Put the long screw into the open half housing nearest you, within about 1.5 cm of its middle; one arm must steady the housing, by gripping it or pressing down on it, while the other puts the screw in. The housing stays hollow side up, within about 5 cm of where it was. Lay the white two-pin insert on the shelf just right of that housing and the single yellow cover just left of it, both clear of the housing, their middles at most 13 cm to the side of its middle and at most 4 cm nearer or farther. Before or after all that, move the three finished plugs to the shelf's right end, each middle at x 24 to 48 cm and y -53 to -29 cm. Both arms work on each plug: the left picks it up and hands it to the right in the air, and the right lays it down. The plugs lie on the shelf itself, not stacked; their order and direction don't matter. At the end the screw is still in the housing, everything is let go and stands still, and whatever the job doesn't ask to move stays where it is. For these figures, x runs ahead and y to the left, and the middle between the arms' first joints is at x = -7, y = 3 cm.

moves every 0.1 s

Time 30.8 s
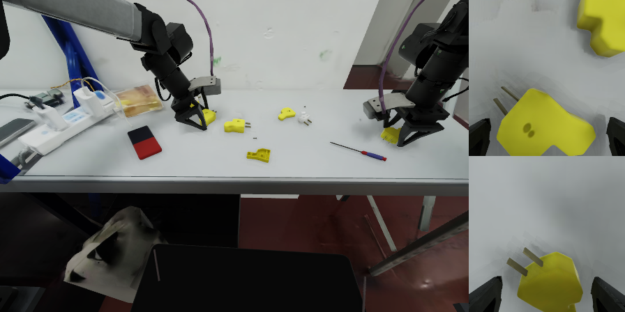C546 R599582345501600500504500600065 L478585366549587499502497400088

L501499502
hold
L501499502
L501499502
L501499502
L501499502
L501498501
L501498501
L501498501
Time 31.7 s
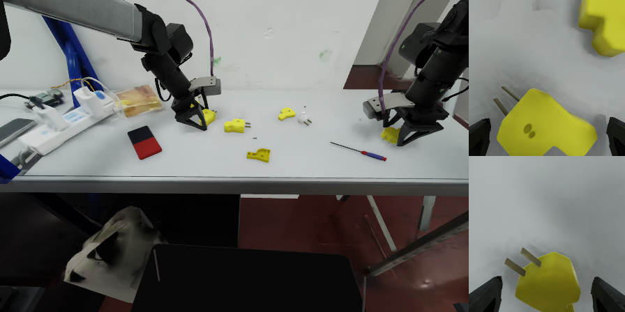C546 R599582345501600500504499600065 L478585367549587499502498400088

L501498501500501500466
L501498501500501500466
L500498501500501500482
L499498499500501500490
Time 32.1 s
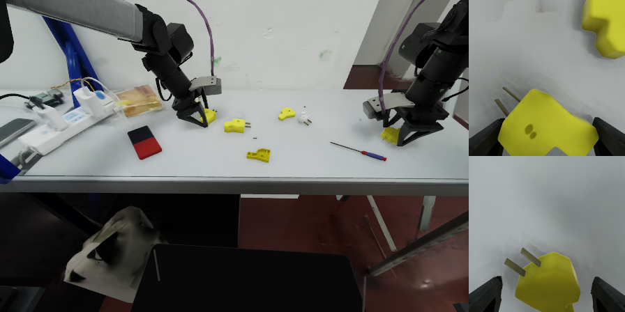C546 R599582345501600501504499600065 L479585367549587499502498400065

L499498498500501500490
L499498498500501500490
R500482500 L496481498
R500464500 L492463498
R490447496503500504500 L497443493496499498490
R479435490506500508500 L503425488493498494490
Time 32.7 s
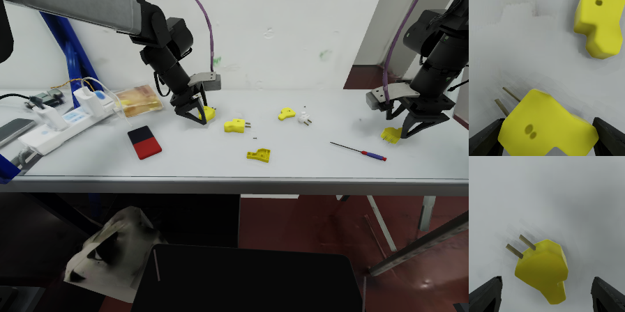C546 R598574346500600502504498600065 L479580367548587497502495400065

R469441483510500514500 L510427483489496490490
R464452482512501519500 L513437477483494486490
R462467481512502523500 L515447473479493485490
R461475484512502524500 L517452473477492483490
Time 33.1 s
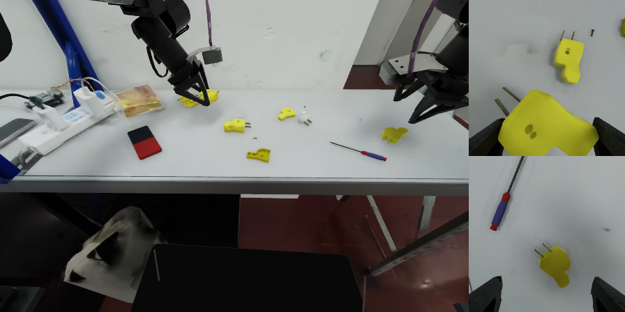C546 R589560340485598513504488599065 L483566364557581490508483402065

R458475490514502525505 L519454474476492483490
R456471494517502526505 L520458474475491482490
R455469496518502527505 L521459475475491482490
R455468496519502527500 L522461476475491482490
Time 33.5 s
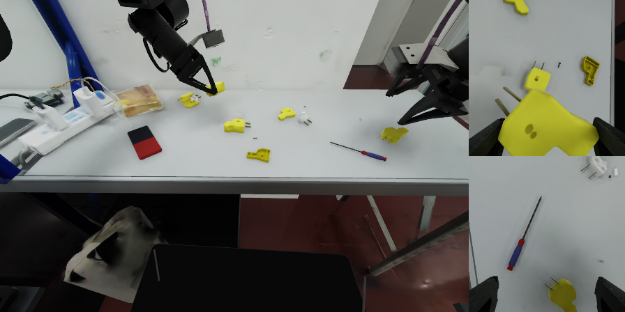C546 R578555334465590526510476597071 L488558358569569480514460409065

R455468498519502527500 L523459475476492482490
R455467499519502527500 L525454476478492480490
R455466500520502527506 L525447478480492479490
R455464501520502528506 L526442481481492478490
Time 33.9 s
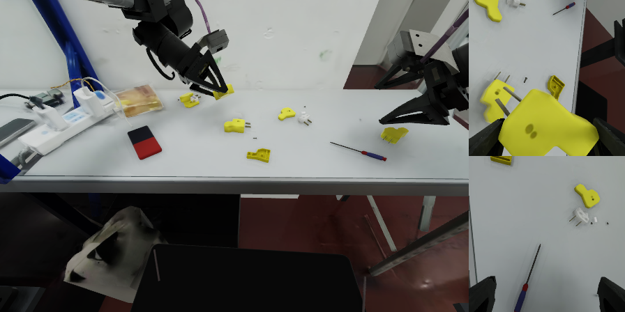C546 R565550330447575538517465592076 L494555352579555472517437424065

R455463502520502528506 L526440484482491477490
R456460503521502528500 L526442484482492478490
R456459504521502528500 L526444484483492478490
R457457504522502529500 L527443486484492477490
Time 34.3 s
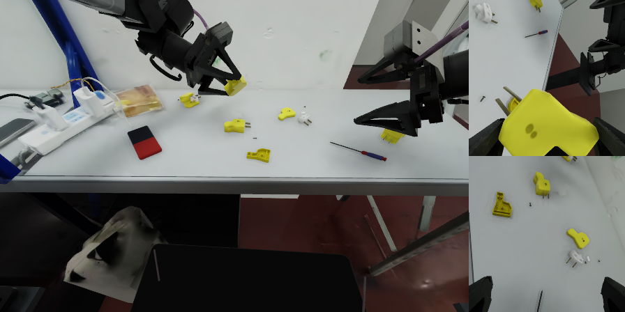C546 R552546327432556548526458587080 L502549346589537473516419443065

R458454506522503529500 L526442486484492477490
R459452506523504530500 L526439489485492476490
R473456509519505523500 L519443495493495480490
R477459512518505522500 L516443495495496481490
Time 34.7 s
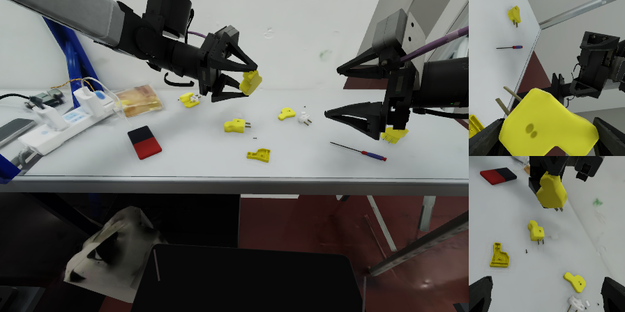C546 R540541325423533554535452581080 L509544343595519477509408462065

R480463512517505521500 L514444494496496482490
R480468509516505520500 L512448490495496483490
R486472505513504516500 L508454492499497486490
R490469508513504515500 L507457495500496488490
